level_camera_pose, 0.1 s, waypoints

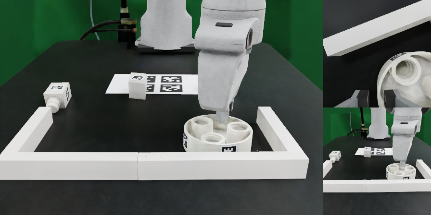R 99 221 512, 0 100 0, -35 0 -94, 17. Camera 261, 0 39 92, 100 0 0
R525555378500600500465500406017

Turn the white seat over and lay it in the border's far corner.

R525557378500600500464500407017
